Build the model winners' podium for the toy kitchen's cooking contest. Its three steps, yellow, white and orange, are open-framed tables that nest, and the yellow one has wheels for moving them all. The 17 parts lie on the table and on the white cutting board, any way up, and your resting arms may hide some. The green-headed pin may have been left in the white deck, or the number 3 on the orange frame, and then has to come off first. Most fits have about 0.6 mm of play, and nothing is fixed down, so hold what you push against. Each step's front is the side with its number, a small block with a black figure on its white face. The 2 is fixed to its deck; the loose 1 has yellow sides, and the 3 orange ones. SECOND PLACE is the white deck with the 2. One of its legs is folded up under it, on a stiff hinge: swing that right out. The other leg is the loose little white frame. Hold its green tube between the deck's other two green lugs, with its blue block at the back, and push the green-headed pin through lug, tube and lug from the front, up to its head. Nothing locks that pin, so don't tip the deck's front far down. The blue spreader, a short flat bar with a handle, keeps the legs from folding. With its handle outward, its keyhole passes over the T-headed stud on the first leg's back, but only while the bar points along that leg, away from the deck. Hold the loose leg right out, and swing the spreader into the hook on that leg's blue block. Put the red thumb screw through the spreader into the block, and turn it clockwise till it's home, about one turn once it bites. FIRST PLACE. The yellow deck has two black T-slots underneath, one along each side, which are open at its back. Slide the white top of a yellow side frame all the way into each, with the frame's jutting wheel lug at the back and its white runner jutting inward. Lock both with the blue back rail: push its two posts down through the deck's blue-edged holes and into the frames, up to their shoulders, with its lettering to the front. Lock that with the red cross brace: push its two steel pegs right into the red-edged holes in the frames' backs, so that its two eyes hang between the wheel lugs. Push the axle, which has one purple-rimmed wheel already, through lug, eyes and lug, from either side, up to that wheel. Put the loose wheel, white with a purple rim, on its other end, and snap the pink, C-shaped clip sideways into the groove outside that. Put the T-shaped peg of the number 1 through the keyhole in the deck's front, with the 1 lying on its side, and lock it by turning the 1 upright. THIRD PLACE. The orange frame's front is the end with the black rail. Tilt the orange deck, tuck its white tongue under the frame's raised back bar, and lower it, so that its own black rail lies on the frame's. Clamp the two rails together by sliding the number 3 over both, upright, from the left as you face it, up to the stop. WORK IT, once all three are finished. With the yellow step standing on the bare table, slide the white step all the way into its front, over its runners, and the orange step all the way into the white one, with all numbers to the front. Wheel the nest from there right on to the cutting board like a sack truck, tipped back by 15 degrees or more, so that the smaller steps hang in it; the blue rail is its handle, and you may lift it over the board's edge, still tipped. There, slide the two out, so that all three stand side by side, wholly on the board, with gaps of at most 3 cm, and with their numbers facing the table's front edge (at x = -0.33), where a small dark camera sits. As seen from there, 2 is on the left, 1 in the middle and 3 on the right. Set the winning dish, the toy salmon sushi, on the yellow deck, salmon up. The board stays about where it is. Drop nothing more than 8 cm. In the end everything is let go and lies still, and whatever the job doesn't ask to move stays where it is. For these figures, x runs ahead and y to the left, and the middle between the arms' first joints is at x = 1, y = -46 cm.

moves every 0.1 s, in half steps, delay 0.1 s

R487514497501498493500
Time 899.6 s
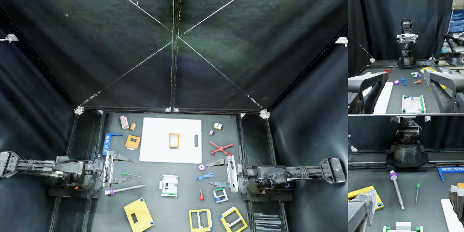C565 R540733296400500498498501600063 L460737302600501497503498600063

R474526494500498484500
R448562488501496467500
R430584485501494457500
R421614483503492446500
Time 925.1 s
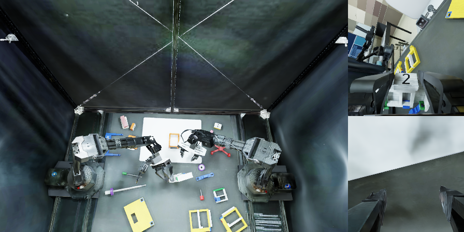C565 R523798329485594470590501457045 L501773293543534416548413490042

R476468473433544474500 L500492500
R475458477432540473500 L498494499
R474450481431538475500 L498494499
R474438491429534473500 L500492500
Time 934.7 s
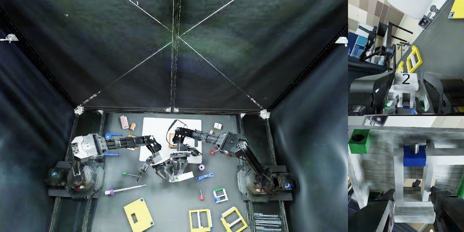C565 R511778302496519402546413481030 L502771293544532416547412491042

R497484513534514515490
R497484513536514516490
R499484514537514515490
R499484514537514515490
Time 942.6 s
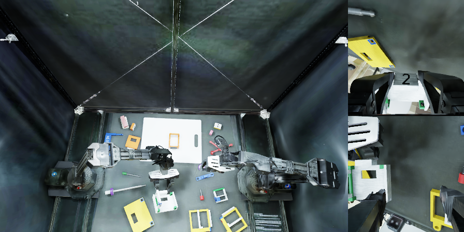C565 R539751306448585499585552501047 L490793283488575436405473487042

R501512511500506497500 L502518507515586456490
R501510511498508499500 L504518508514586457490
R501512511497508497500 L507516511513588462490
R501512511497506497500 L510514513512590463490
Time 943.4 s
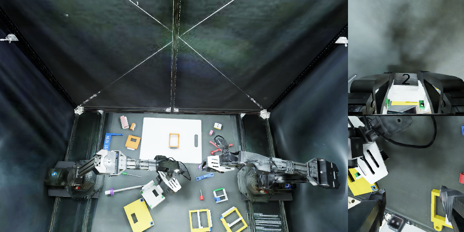C565 R538751306447585500585553501047 L489801290472592471441508581042

R504512511498506496500 L532496521510594478490
R501510511498506499500 L538494520512596479490
R501510511498506499500 L539490519513592484490
R501512511498508499500 L542488518513588487490
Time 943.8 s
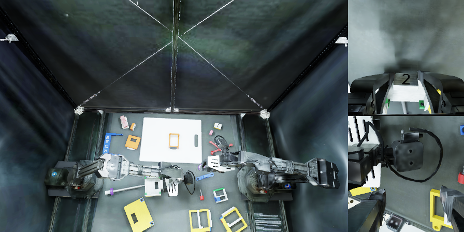C565 R539751306448585499585552501047 L492803294471595490488507599042

R501512511498508499500 L537484512509568489490
R501510511498506499500 L532484505506550492490
R501512511497506497500 L523484500503526493490
R501514511498506496500 L518486497502512494490
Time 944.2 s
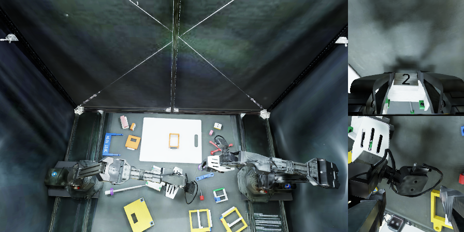C565 R539751306447585500585553501047 L497803297474596507531501595042

R500512513498506496500 L517484495501504493490
R499514514498508496500 L516482500501502493490
R499512514498508499500 L514484499498502493490
R499510514498508499500 L516482500499502492490
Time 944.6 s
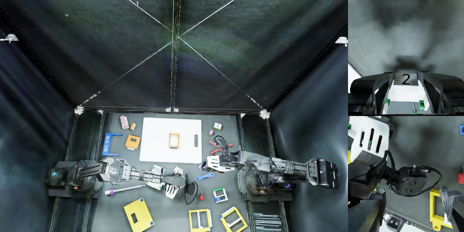C565 R539751306448585499585552500047 L497803298474596509534500594042

R499510514498508499500 L515484497498502493490
R499508514498508499500 L515482497499504494490
R501512514498508499500 L515482497501504493490
R501510514498508499500 L514484499501502493490
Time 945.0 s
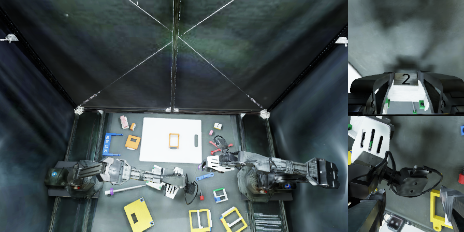C565 R538751306448585499585552501047 L497803297474596509534500594042

R501512514497508497500 L514484499498502493490
R500512513497508497500 L514484496498504493490
R501512514498508496500 L514484496498502493490
R503510513500508497500 L515484497498502493490
R501510514498508499500 L513486497499502494490
R500510513498506499500 L514484496499504494490
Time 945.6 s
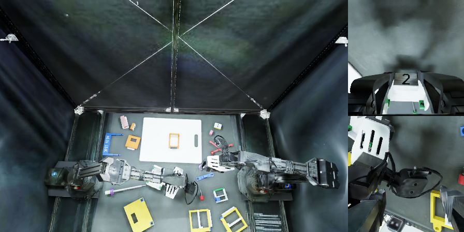C565 R538751306448585500585552500047 L497803297474596509534500594042

R500510513498506499500 L514484499499504492490
R501512511497506497500 L514484499499502492490
R501512511497506497500 L514484499499502494490
R501512514500508497500 L511484499499502494490
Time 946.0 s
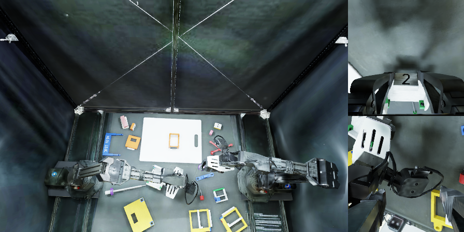C565 R538751306448585499585552500047 L498803297475596509534500594042

R501512514500506497500 L513484497499504494490
R501512514500506497500 L514486499499502494490
R501512511497506497500 L514484496501504493490
R501510511497506497500 L514484496501504493490
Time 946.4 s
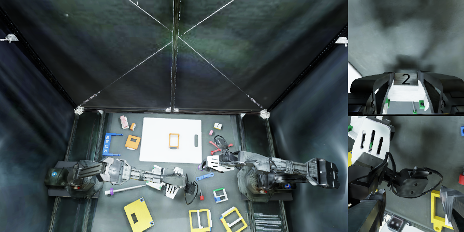C565 R538751306448585500585552500047 L497803297474596509534500594042

R501510511498508499500 L515484497499502492490
R501512514500508497500 L513484497498502493490
R500512513498508499500 L513484497498502493490
R501512511497506497500 L513484497499502494490
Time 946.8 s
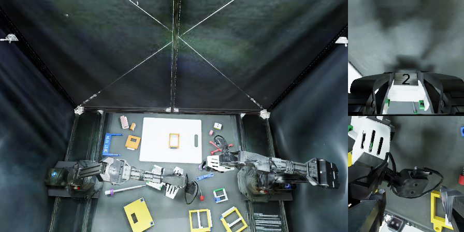C565 R538751306448585500585552500047 L497803298475596509534500594042

R501510511497506497500 L513486497499502494490
R501510511497506497500 L513484497498504493490
R501512514500506497500 L514484499498504493490
R501512514500508497500 L514486496499504494490
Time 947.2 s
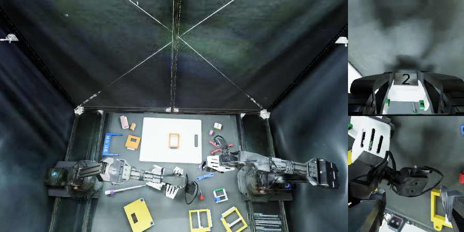C565 R538751306448585499585552500047 L497803298474596509534500594042

R501512514500508497500 L513484497498502493490
R500510513498508499500 L513484497499502494490
R500510513498506499500 L513484497498502493490
R501510511497506497500 L514484496499502492490
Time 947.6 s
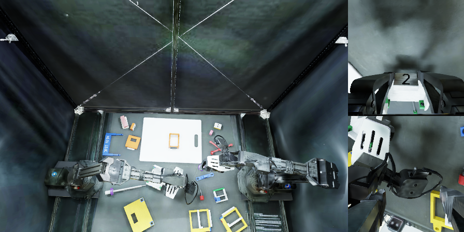C565 R538751306448585500585552500047 L497803298474596509534500594042

R501512511497506497500 L520488491499504492490
R500510513498508499500 L527492489499508489490
R500510513498508499500 L529504487499506489490
R500512513498508499500 L530514488500504490490
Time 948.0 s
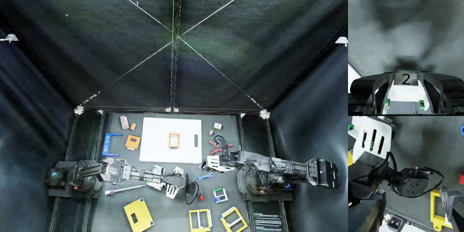C565 R538751306448585499585552500047 L498803297476597509534500594042

R501510511498506499500 L519518489499504494490
R501512511498506496500 L508518491500504497490
R501510511498508496500 L508510491
R500512513500508497500 L506504492
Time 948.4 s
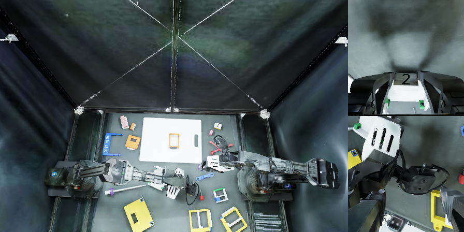C565 R538751306448585499585552500047 L500808297476597509535500594042

R500508513498506499500 L508496493
R500510510498506499500 L506496492
R500508510498506499500 L508494496
R500508510498506499500 L510492498499500494490
R501510511498506499500 L510492498
R500510510498506499500 L510492498
R501510511498506499500 L509492495
R500510510498506499500 L509492495
R501512511497506497500 L508492496
R501512511497506497500 L508492496
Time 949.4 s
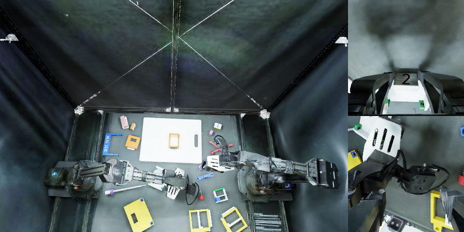C565 R538751306448585500585552500047 L500809297476597510535499594042

R501510511497506497500 L511492496
R501510514500508497500 L508492496
R500510513500508497500 L508492496
R500510513498508499500 L508492496
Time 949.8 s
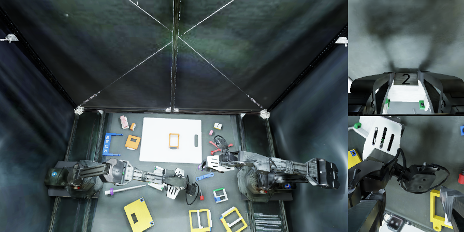C565 R538751306448585500585552500047 L500809297476597510535499594042

R501510511498506499500 L508492496
R500508510498506499500 L508492496
R500510510497506497500 L509492495
R501512511497506497500 L508494496
R501510511498506499500 L510492498
R501510511498506499500 L507494498
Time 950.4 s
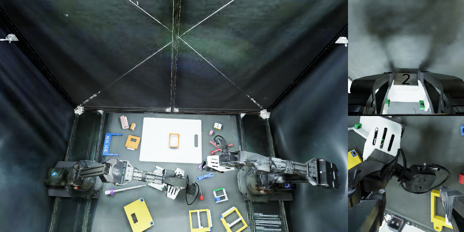C565 R538751306448585499585552500047 L500809297476597509535499594042

R501510511498506499500 L510492498
R500512513500506497500 L507492498
R501510511500506497500 L508494499
R501510511498506499500 L515490497499502494517
R501510511497506497500 L520488498498500493517
R501510511498506499500 L520488498499500494515
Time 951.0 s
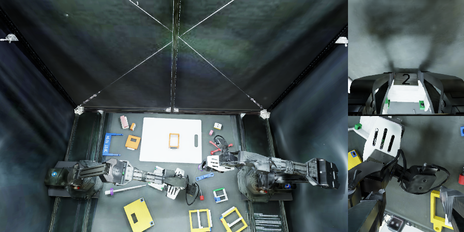C565 R538751306448585500585552500047 L500809297477597509535499594049

R501510511498506499500 L514488499
R500510513498508499500 L513484497500502497500
R503510513498508499500 L511478499500502497500
R500510513498508499500 L512466492
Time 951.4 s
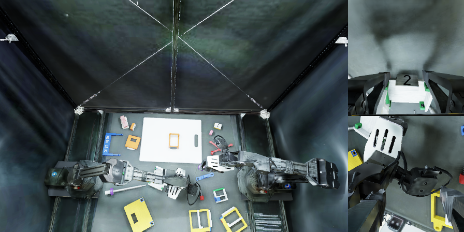C565 R538751306448585499585552500047 L502808297479597509535499594057

R501512511498506496500 L511458486498504496500
R501510511500506497500 L497442475498508499480
R501510511498508499500 L482428465498510499480
R500510513498508499500 L455412448500516497489
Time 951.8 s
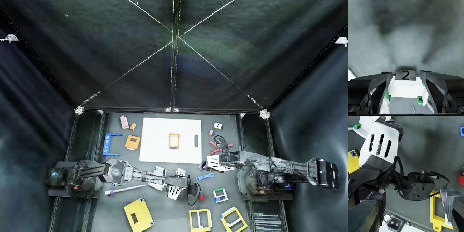C565 R538751306448585500585552500047 L501803296477597509536499593044

R500508513498506499500 L432408437500518497500
R501512511497506497500 L408416446498518496500
R502510510497506497500 L396428460497516495500
R503510513500506497500 L391452504496502492500
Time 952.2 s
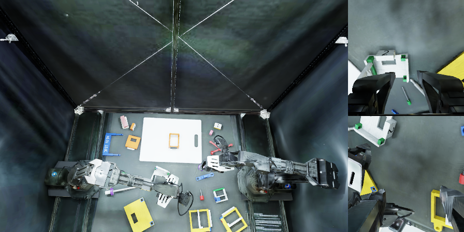C565 R538751306448585499585552500047 L491791287479597511543499590038

R501510511500506497500 L392474538494492488500
R500512513498508499500 L390500573493480487500
R500510513498508499500 L387516589491472485500
R501510511498506499500 L381532586494468485500
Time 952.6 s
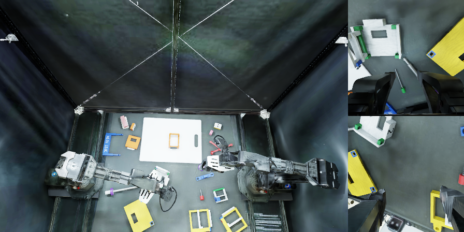C565 R538751306448585500585552500047 L472786291485598508542499591038

R503512513498506496500 L377538575494470485500
R501512511497506497500 L382542556496474486500
R501510511497506497500 L388542546494476488500
R500510513498508499500 L415538529496484492500
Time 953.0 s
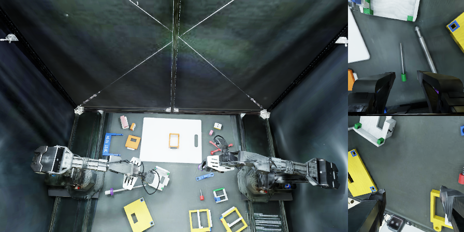C565 R538751306448585499585552500047 L451792304494600503524499597038

R500510513498508499500 L440528521498488496500
R500510513498508499500 L467518509
R501510511498508499500 L483510505
R501510511498506499500 L493508502
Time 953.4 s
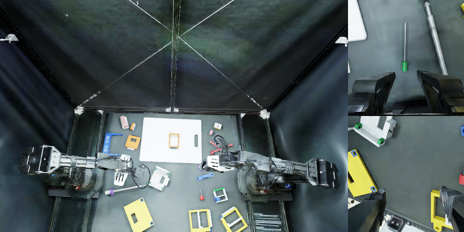C565 R538751306448585500585552500047 L439796309499600501515499599038

R503512513498506496500 L493506502
R501510511497506497500 L495506503
R501510511498506499500 L495506503
R500510513498506499500 L496506502
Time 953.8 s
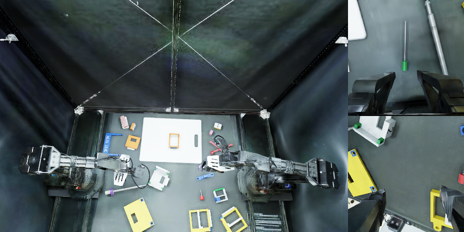C565 R538751306448585499585552500047 L439797309499600501515499599038

R500510513498506499500 L496506502
R500510513498508499500 L497506500
R501512514500508497500 L496506499
R500510513500508497500 L499504502
R501510511498506499500 L496506499
R500510510498506499500 L497504500
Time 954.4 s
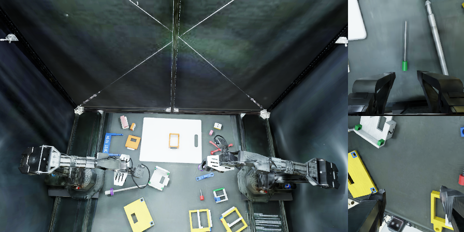C565 R538751306448585500585552500047 L439797309499600501515499599038

R502510510497506497500 L496504502
R501510511498506499500 L496506502
R501510511498506499500 L497504500
R501510511500506497500 L496504502
R501510511498506499500 L497504500
R501510511498506499500 L496506499
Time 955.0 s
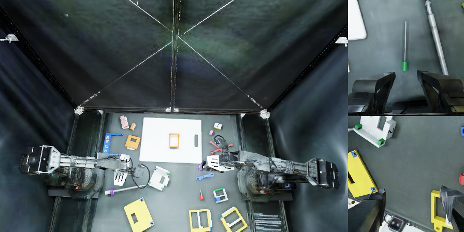C565 R538751306448585500585552500047 L439797309499600501515499599038

R502510510498506499500 L494506501
R501512511498506496500 L496506499
R502512510497506497500 L496506502
R501510511498506499500 L492518501499500507500
R501508511498506499500 L486534501498500512500
R501512511500506497500 L486550501498500512500
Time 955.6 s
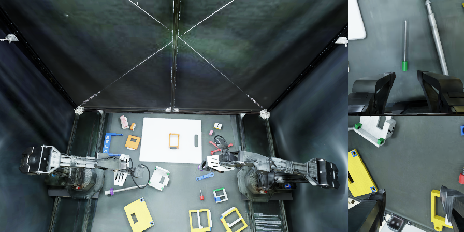C565 R538751306448585499585552500047 L439798309498600501515499599038

R501512511500506497500 L489558501498500509500
R501510511498506499500 L492554501
R501510511497506497500 L490548500
R500510510498506499500 L490536502
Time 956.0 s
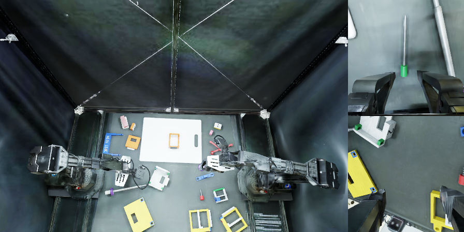C565 R538751306448585500585552500047 L438806309496600500515500599038

R501510511498506499500 L489528501
R501510511498506499500 L490518502501500506462
R500510513498508499500 L492514501501502506462
R501512511498506496500 L492510501501502506476
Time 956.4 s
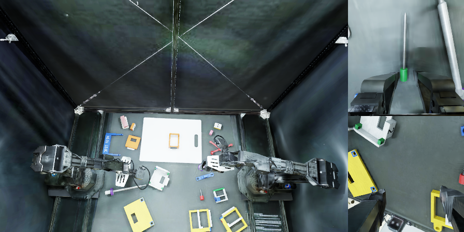C565 R538751306448585500585552500047 L438809309496600500515500599018

R501510511500506497500 L490510500501502506489
R501510511497508497500 L490510500501502506489
R501510511498508499500 L492510501499502504489
R501510511498506499500 L490510500
R500508510498506499500 L492510501
R501512511497506497500 L492510501
R501512511497506497500 L492508501
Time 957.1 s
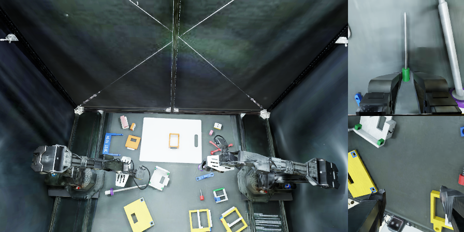C565 R538751306448585500585552500047 L438809309497600501515500599012

R500510510498506499500 L494506501
R500510513498508499500 L493506499
R501510511500508497500 L493506499
R501512511500506497500 L494506501
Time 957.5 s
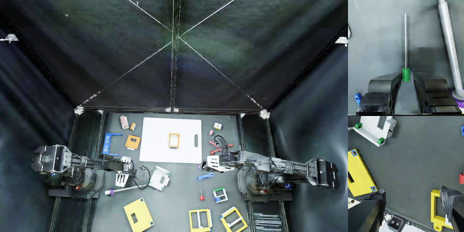C565 R538751306448585499585552500047 L438809309497600501515500599012

R501510511498506499500 L493506499
R501510508497506497500 L492506501
R500510510497506497500 L493506499
R501510511498506499500 L494506501
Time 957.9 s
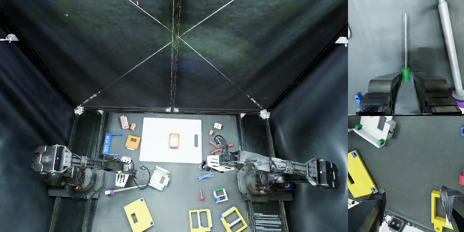C565 R538751306448585500585552500047 L438809309497600501515500599012

R501510511498506499500 L494506501
R501510511498506499500 L494506501
R501512511498506496500 L492506501
R500510510498506499500 L494506501
R501510511498506499500 L494506501
R501510511498506499500 L494506501
R501510511498506499500 L493506499
R501510508498506499500 L494506501
R501512511498506499500 L497496500500502503490
R502512510498506496500 L503486500
R501512511498506496500 L511466499500508500490
R501512511500506497500 L521452496500514500490
R501510511498506499500 L545450492499530502490
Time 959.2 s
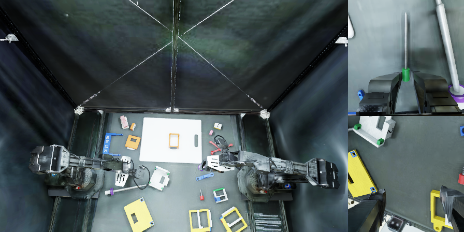C565 R539751306448585500585552500047 L438806309496600501515500599012

R500510510498506499500 L564454488497546503490
R500508510498506499500 L592460479499564502490
R500510510498506499500 L607468473499574502490
R501510511498506499500 L617472466499580502490
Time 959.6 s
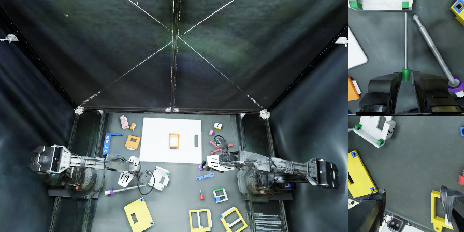C565 R538751306448585500585552500047 L449797307497600501544500590012

R501510511498506499500 L618476462499582502490
R501512511497506497500 L616478455499582502490
R501512508497506497500 L614480448499582502490
R501510511498506499500 L609482442500582500490
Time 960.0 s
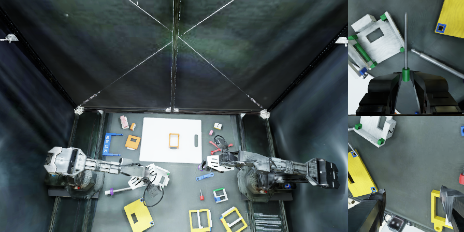C565 R538751306448585499585552500047 L469792300498600502582501557013

R501508511498506499500 L606484439500582500490
R501512511500506497500 L601488433500582500490
R501512511500506497500 L598488430500582500490
R503510513500506497500 L592490425502580501490
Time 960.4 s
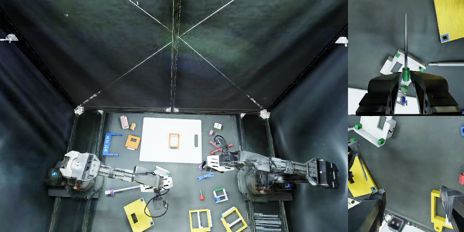C565 R538751306448585500585552500047 L487790290499600503600500510013

R501510511497506497500 L585492420502582501490
R500510510497506497500 L578496416502580501490
R500510510498506499500 L572496414500580500490
R501510511498508499500 L559504424500568500490
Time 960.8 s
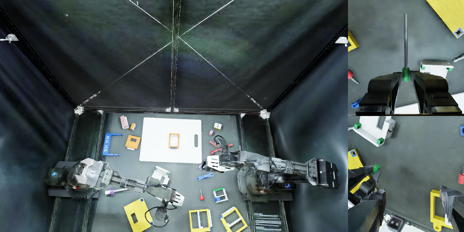C565 R538751306448585499585552500047 L501789277500600504592501461013

R501508511498506499500 L546514434500556500490
R501510511498506499500 L527530457502536501490
R501512511498508499500 L509544474500520503490
R501512511497506497500 L503550487500510503490
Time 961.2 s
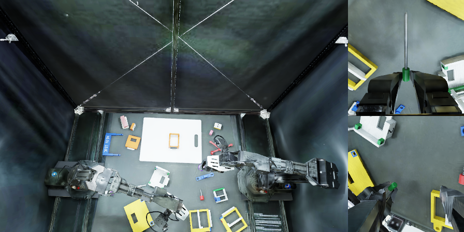C565 R538751306448585500585552500047 L508792268501600504577502436012

R501512511497506497500 L501552493
R501510511497506497500 L497550495
R503512513500508497500 L495548493500502503490
R501512514500508497500 L494536495
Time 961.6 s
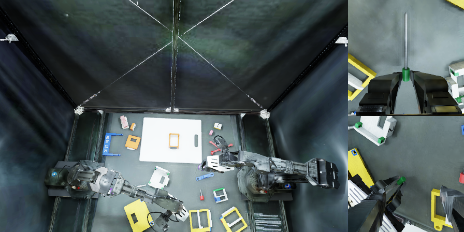C565 R538751306448585499585552500047 L508800268501600504575502434012

R501510511500506497500 L494526495
R501510511498506499500 L495514496
R501510511497506497500 L495508493
R501510511497508497500 L498500496500500500490
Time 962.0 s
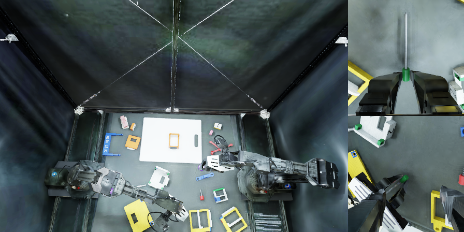C565 R538751306448585500585552500047 L508804268501600504575502434012

R501510511498506499500 L503490500498500499490
R501510511498506499500 L501490498
R501510511498506499500 L500490500
R500510513498506499500 L501492498
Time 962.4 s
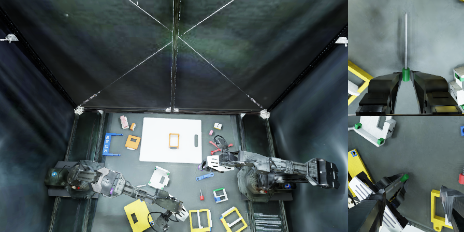C565 R538751306448585499585552500047 L508804268502600504575502434012

R500510513498506499500 L500492500
R500510513498506499500 L501490498
R501510511498508499500 L501492498
R500510513500508497500 L501490498
R500510513498508499500 L501492498
R501510511498506499500 L501492498
R500510510497506497500 L501490498
R501510508497506497500 L501492498
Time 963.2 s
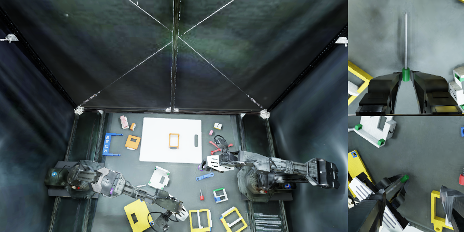C565 R538751306448585500585552500047 L508804268501600504575502434013

R502510510497506497500 L503492500
R501510511498506499500 L503492500
R501510511500506497500 L503492497
R500510513500506497500 L503492500
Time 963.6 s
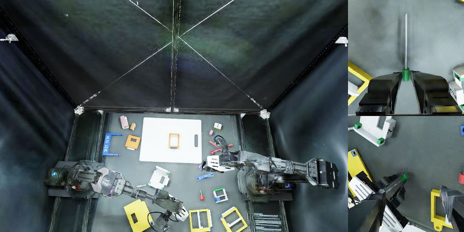C565 R538751306448585499585552500047 L508804268501600504575502434013

R500510513498506499500 L501492498
R501510511498508499500 L504490498
R500508510498506499500 L503492500
R500510510498506499500 L503492497498500496490
R501512511497506497500 L504492498
R501512511497506497500 L501510498
R501510511498506499500 L497528500500498500490
